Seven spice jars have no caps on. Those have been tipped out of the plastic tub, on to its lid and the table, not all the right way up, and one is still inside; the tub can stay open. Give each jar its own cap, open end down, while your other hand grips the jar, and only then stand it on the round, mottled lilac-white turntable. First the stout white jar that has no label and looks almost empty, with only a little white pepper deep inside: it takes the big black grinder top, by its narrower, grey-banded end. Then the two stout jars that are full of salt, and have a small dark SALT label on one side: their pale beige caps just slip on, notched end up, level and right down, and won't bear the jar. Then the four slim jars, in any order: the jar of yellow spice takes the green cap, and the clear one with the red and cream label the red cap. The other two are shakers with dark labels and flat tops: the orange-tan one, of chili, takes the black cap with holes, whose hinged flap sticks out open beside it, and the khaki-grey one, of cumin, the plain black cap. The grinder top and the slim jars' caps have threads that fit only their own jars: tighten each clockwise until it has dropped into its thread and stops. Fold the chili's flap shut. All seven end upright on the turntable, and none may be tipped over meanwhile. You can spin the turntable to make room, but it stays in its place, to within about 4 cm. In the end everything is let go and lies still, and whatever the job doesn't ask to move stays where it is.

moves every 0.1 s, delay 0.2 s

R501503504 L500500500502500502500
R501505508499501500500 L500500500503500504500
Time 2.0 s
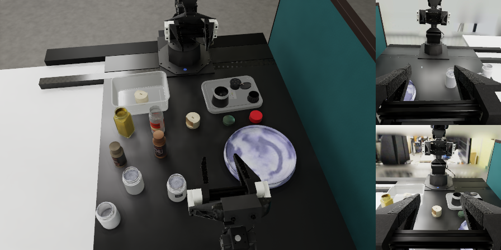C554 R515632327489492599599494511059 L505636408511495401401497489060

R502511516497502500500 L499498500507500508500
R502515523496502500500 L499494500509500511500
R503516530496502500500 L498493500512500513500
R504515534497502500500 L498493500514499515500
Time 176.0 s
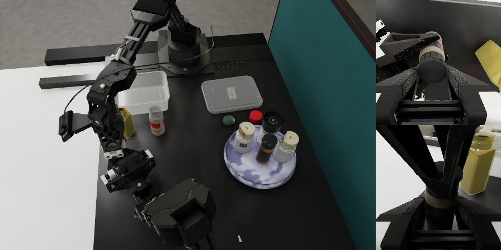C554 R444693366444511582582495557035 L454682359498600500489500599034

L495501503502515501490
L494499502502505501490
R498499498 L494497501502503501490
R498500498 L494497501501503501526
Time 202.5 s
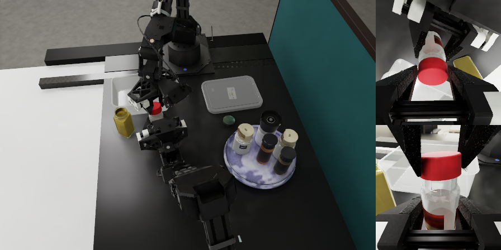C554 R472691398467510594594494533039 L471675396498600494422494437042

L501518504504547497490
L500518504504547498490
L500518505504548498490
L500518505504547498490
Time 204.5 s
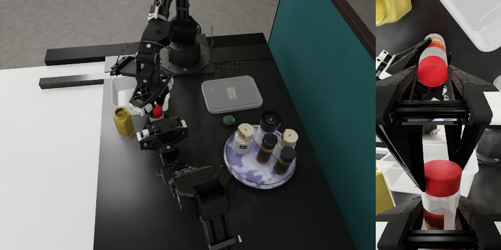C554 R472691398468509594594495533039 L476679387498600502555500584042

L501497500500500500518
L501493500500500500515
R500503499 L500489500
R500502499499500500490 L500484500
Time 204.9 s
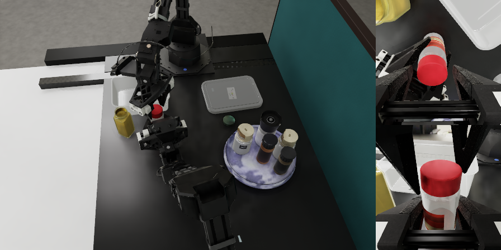C554 R472691398468509594594495533039 L476678387498600503555499583057

R500503499 L500481500
R500503499 L499481500
R500503499 L499484500
R500503499 L499488501
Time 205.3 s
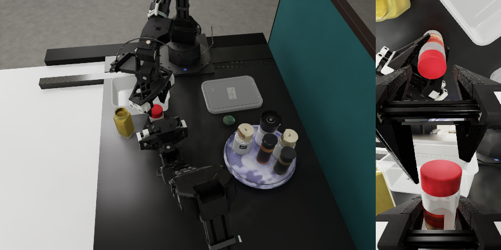C554 R472691398468509594594495533039 L476674387499600504555498583058

R500503499 L499489500
R500503499 L499488500
R500503499 L499487500
R500503499 L499487500
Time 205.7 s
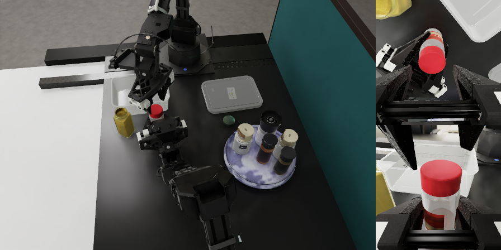C554 R472691398468509594594495533039 L476672387499600504555498583058

R500503499 L499490501
R500503499 L499492500
R500503499 L499494500
R500503499 L499495500
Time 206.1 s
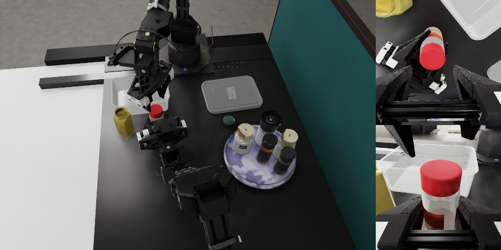C554 R472691398468509594594495533039 L476669387499600504555498583058

R500503499 L499496501
R500503499 L499496501
R500503499 L499497501
R500503499
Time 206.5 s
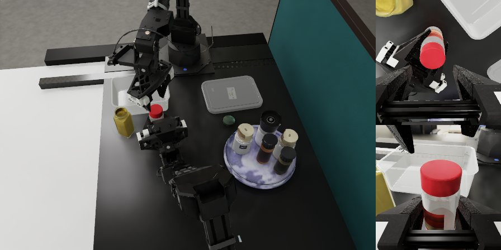C554 R472691398468509594594495533039 L476668387499600503555498583058

R500503499
R500503499
R500503499
R500503499
R500503499
R500503499
R500503499 L500501501500477500500
R500503499 L500501501500455500500
R500503499 L500500501500443500500
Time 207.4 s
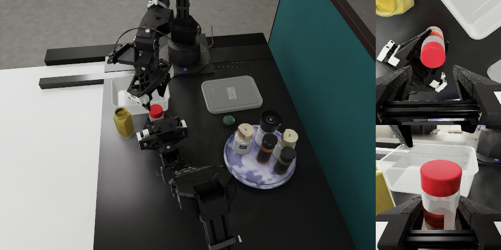C554 R472691398468509594594495533039 L476668387498600502551499586058

R500503499 L500500501500441500500
R500503499 L500500501500440500500
R500503499 L500500501500441500500
R500503499 L499500501500441500500
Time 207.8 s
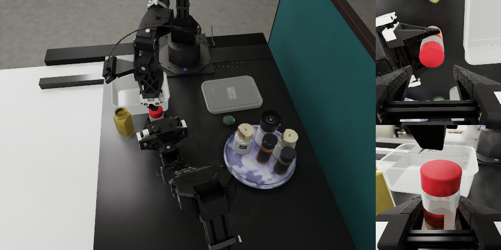C554 R472691398468509594594495533039 L479667391497600501483498599058

R500503499 L499500501500440500500
R500503499 L500504500500463500500
R500503499 L500507499500486500500
R500503499 L501515498
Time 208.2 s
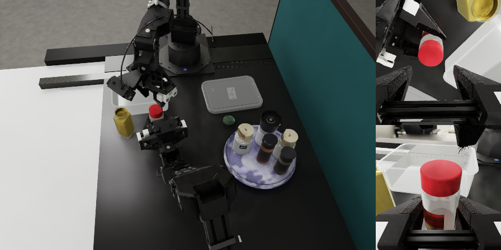C554 R472691398468509594594495533039 L478668395497600499421498561058

R500503499 L501522497
R500503499 L501526498
R500503499 L502526499
R500503499 L502521500
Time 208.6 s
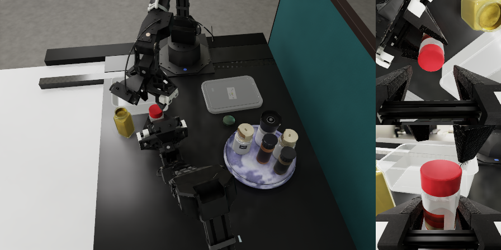C554 R472691398468509594594495533039 L477671395496600498417498556058

R500503499 L502515500
R500503499 L502510500
R500503499 L502508500
R500503499499500500505 L502507501
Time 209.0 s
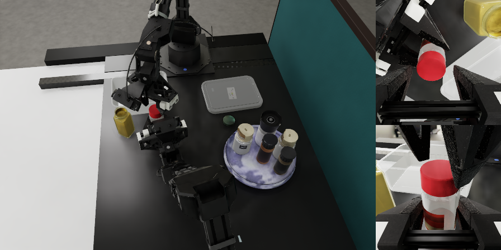C554 R472691398468509594594495533039 L477676395496600498417498556058

R500503499 L502506500
R500503499 L502506500
R500503499 L502506501
R500503499 L501503500
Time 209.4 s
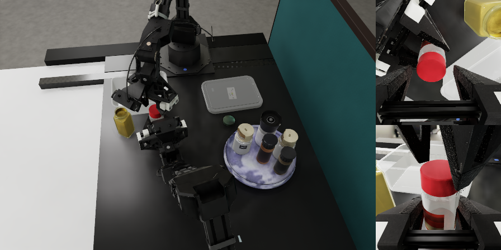C554 R472691398468509594594495533039 L477677395496600498417498556058

R500503499 L501502500
R500503499
R500503499 L500500500500500500460
R500503499 L500500500500500500460
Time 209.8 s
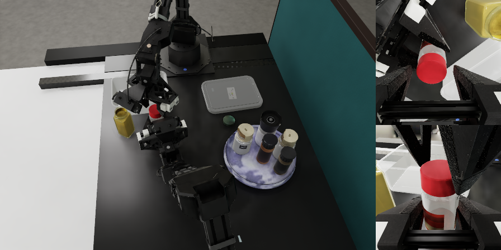C554 R472691398468509594594495533039 L478678395497600499417498555058

R500503499 L500500500500500500460
R500503499 L500500500500500500460
R500503499 L500500500500500500460
R500503499 L500500500500500500460
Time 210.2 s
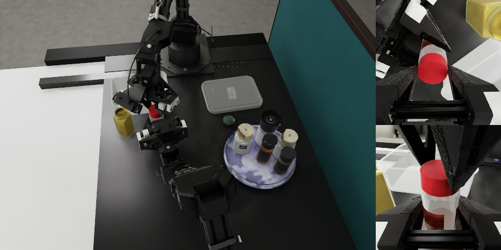C554 R472691398468509594594495533039 L478678395497600499417498555042

R500503499 L500501501
R500503499
L500503502
L500505502
L500506503
L500506503
L500506502501522499490
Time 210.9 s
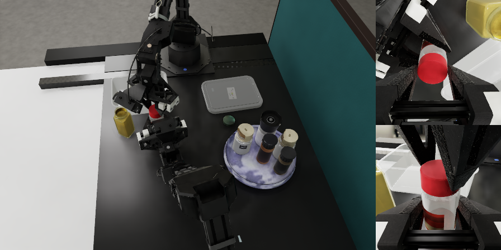C554 R472691398468509594594495533039 L478678395497600498417498555042

L500506502501545499490
L500505503501558499490
L500506503501560499490
L500506503502561499490
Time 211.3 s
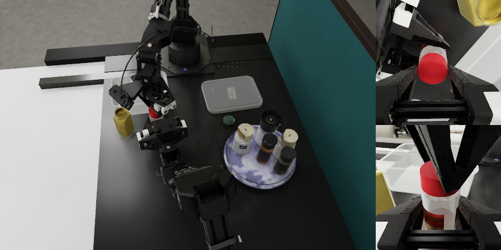C554 R472691398468510594594495533039 L479678393496600498440499580042

L500506504502562498490
R501497500 L500506505502561498490
R501497500 L500505505502561499490
R500497500 L499505505502561499490
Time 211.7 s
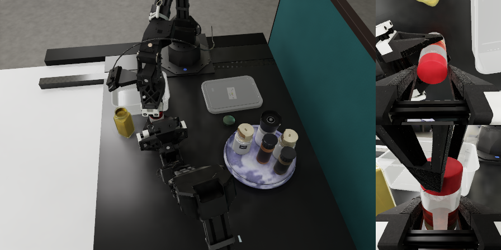C554 R472692398468511594594495533039 L478678388497600499512501599042

R500496500 L499505506502562499460
R500496500 L499505506502562499460
R501496501 L499505506503561498460
R501496501 L500505506502561498490
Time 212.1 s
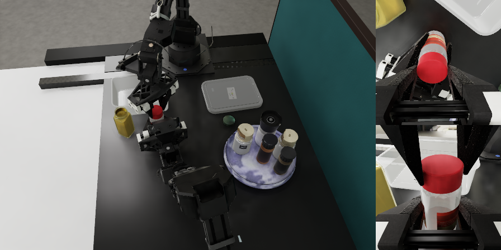C554 R472693398468512594594495533039 L475678385498600500578502562041

R500495501 L500505506502561498490
R500495501 L500504505503539498490
R500496501 L500503505503517499490
R500496501 L499502504503506499490
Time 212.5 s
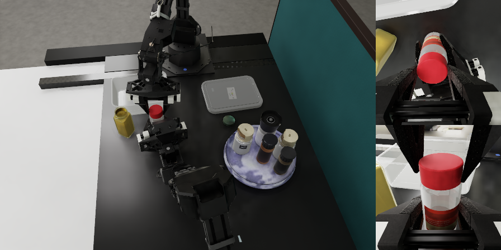C554 R472693398468512594594496533039 L471678385500600499600500494041

R500496501 L499500504503504499490
R499496501 L499499504503503499519
R500496501 L498499503503503499519
R498497500 L497494503502502500516
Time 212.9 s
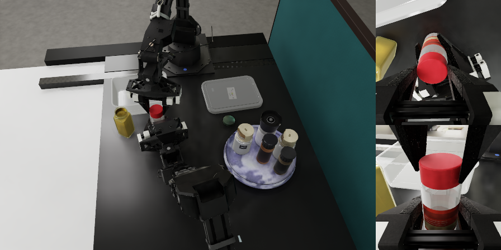C554 R473693398468512594594496532038 L471678386501600499599499486041

R499497500 L497489500
R499497500500500501490 L497483498
R499497500 L497480498
R499497501 L497479498
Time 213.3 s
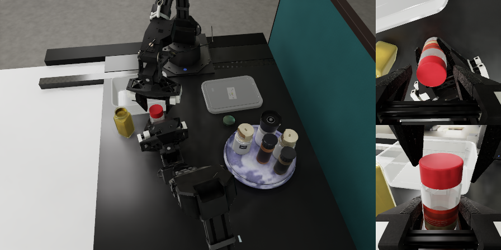C554 R473693398468512594594495533038 L471677387501600503599499485058

R500498500 L497480498
R499498500 L497485498
L497486497
L497486497
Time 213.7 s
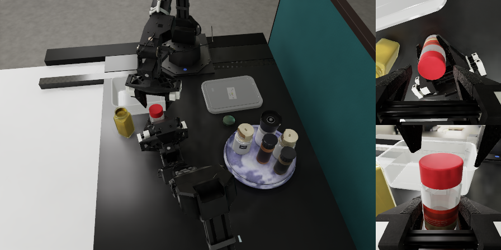C554 R473692398468511594594495533038 L471673387501600503599499485058

L497484498
L497484498
L497486498
L497489498
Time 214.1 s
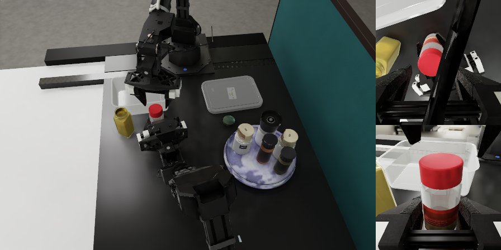C554 R472692398468511594594495533038 L471671387501600503599499485058

L497491498
L497492498
L497493498
L498494499
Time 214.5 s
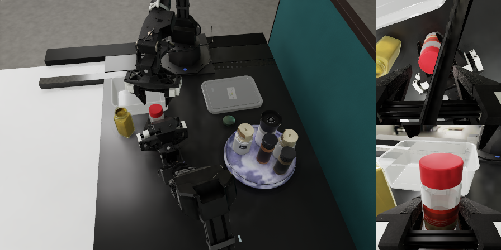C554 R472692398468511594594495533038 L471669387501600503599499485058

L498496499
L500498499
hold
hold
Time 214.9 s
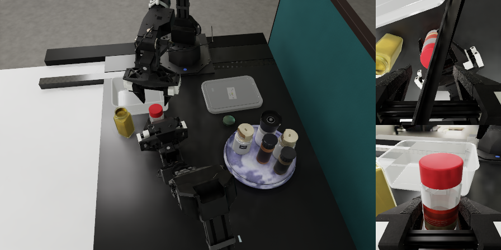C554 R472692398468511594594495533038 L470667386501600502599499484058

hold
L501499505
L502499509
L506500518
L510502526502498500500
L519505525502493500500
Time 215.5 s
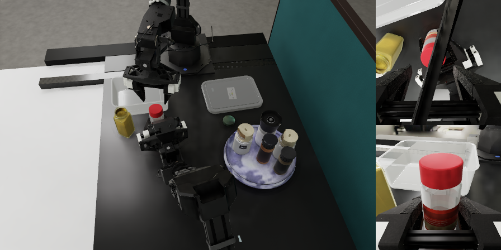C554 R472692398468511594594495533038 L471666388501600501599500484058

L526508521502488500500
L536512513502482499500
L540515508502478499500
L542516505502476500500
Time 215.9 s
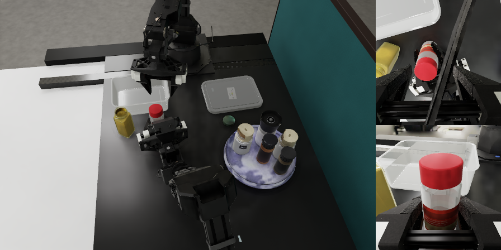C554 R472692398468511594594495533038 L477666394500600501600500491058

L544516504502476500500
R501494500 L543516504502476500500
R501489500 L542517504502476500500
R507477496 L541518504502477500500
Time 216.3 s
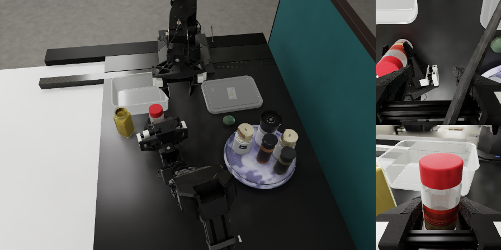C554 R472692398468511594594495533038 L492669394500600500598500519058

R512470492500502500490 L540519504503478500500
R513477493 L528516505503484500500
R521482490499504499490 L529516505503484501500
R529486485498505499490 L533517505503481501500
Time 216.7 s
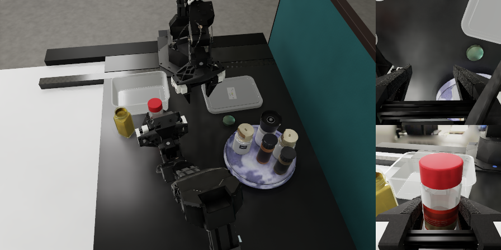C554 R473683396467510594594496533038 L507672394500600500590500544058

R537488481498506499490 L540518505503478501500
R540493479499507498490 L542517503502477501500
R542501477498508498490 L541516501501478500500
R541504476499508499490 L540515501501479500500
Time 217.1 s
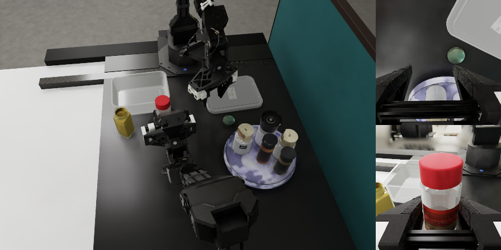C554 R481675391472510595596496529038 L520676395499600501578500562058

R542507476499508499490 L533513501501483500500
R542508476499508499490 L527511501501486501500
R542508475498508498490 L517507501501468501500
R541509475498508498490 L509505502501449501500
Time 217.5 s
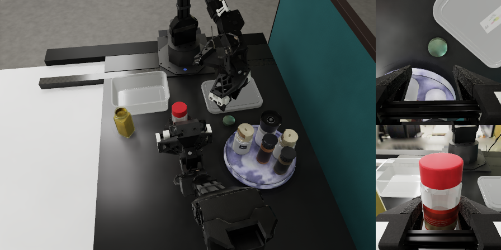C554 R493674383480510597598496521038 L533680395499600501563500578058

R541509475498509499490 L503504502501439501500
R540510475498509499490 L502504502501437501500
R540510474498509499490 L502504502501437500500
R541511474498510498490 L502504502501437500500
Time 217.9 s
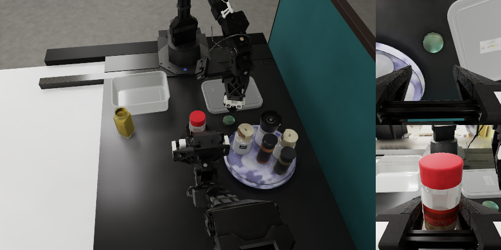C554 R506673375489509599599496512038 L538681398498600500504500600058

R541511474498510499490 L501504501501437501500
R540511474497510499490 L501504501501437501500
R539512473497511499490 L501504502501437501500
R540511473497511499490 L501503501500437500500
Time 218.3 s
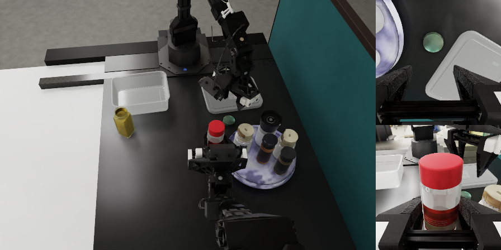C554 R519673367499509600600496501038 L538681403497600499430499571058

R538512475497511499490 L501503501500437500500
R537513478497510499490 L501503501500437500500
R529515488496508499490 L500503501500437501500
R523516497496506499490 L500503501500437501500
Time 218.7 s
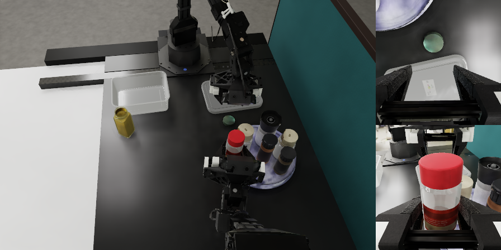C554 R532673359512508599599496489038 L535681407498600497400498497058

R514517508496503499490 L501503501501437500500
R510519517496502499490 L502503501501437500500
R508521519497501499490 L502503501501438500500
R507522517497501499490 L502503500501438500500
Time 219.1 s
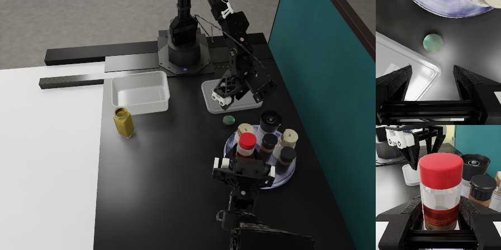C554 R538674359517509598598496483038 L529681406500600497435497424058

R506524511497501499490 L502507501501461500500
R505526506497501500490 L503510501501484500500
R504524502497501500490 L503512501501496500500
R504521500497501499490 L502514503
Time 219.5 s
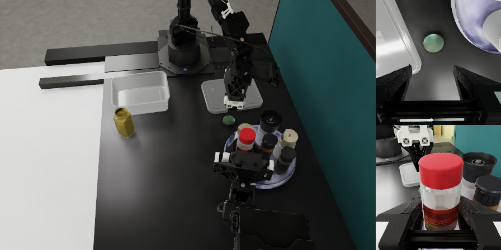C554 R539678365518509598598496483038 L527681403501600498491498400058

R503520499 L502514504
R503520499 L501516505
R503521499 L502515505
R503520498 L501515506
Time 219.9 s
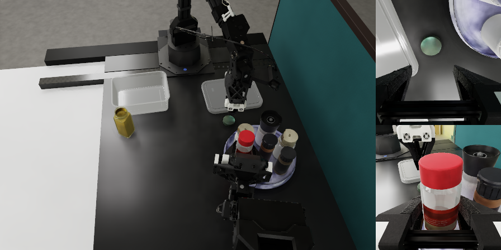C554 R540681365518509598598495483038 L527683402501600497492497400058

R502520498 L502516506
R502520498 L502516506
R502517498 L502513506
R502517498 L502512506
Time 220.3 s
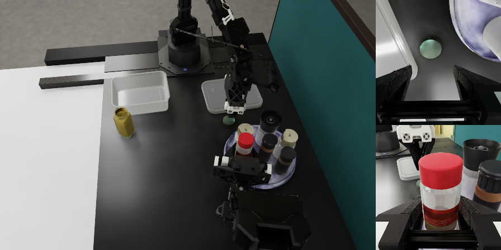C554 R540684365518509598598495482038 L527686402501600497492497400058

R501519498 L502513506
R501519498 L502513506
R501517498 L502510507
R501515499 L502508506
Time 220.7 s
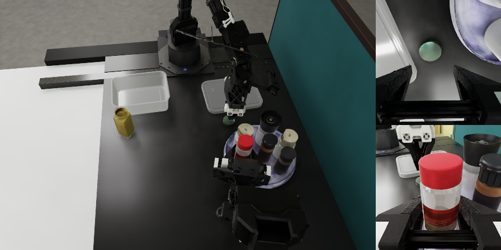C554 R540686365518509598598495482038 L527688402501600497492497400058

R501514498 L501507506
R501512498 L501507506
R501512498 L501507506
R501512498 L502505506
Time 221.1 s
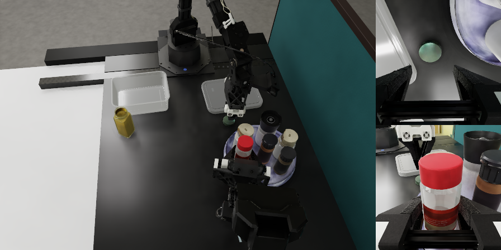C554 R540687365518509598598495482038 L528689402501600497492497400058

R501510498 L501503504
R501506499 L501502501
R501505498
R501504498
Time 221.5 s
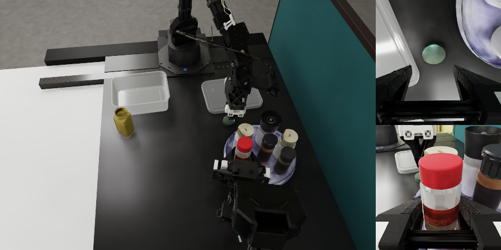C554 R540689365518510598598494482038 L528690403501600498494499400058

R501504498
R500504499
R500504499
R500503499
R500503499
R500503499
R500503499
R500503499
R500503499
R500503499
R500503499
R500503499 L499504500
R500503499 L499508500
R500503499 L499517500500501500500
R500503499 L499524500
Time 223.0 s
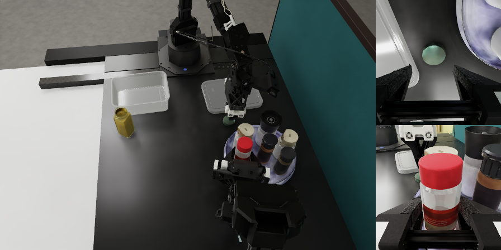C554 R540689365518510598598494482038 L528691403501600498494499400058

R500503499 L498526500
R500503499 L498525500
R500503499 L498518501
R500503499 L499511501
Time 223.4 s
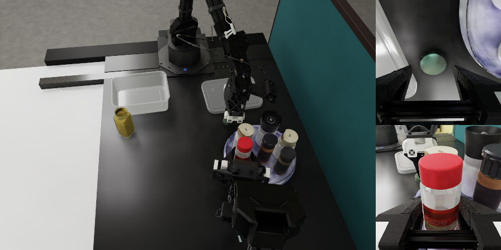C554 R540689365518510598598494482038 L528698403501600498494498400058

R500503499499500501515 L499505501
R500503499499500501515 L498503500
R501501500500500500511 L498501501
R500496500 L498501500
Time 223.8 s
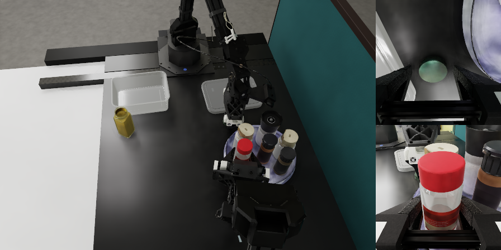C554 R540690365518511598598494482046 L528702403501600498494498400058

R500493497
R499490495
R497484486 L499501501500501500460
R496482479 L499501501500501500460
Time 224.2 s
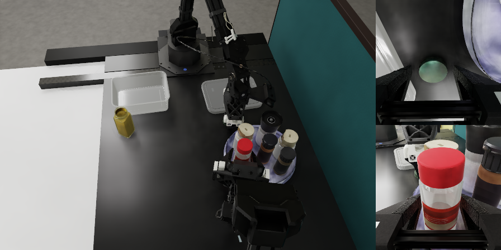C554 R540690364518512598598494482052 L528702403501600498494498400058

R494482470 L499499500500501500460
R492485465 L500498500500501500460
R484486470501495500500 L499490500500500500460
R478488476501491500500 L499481499500500500460
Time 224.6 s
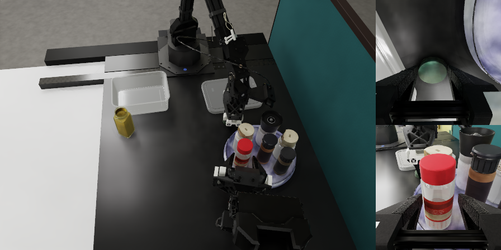C554 R539686356519512597598495481052 L528702403501600498493499400041

R472492486501486500506 L494468497499498500490
R468494494501483500506 L490459494498496499490
R472496498501485500500 L489463493497495499490
R475496500500487500500 L484465492498494499490
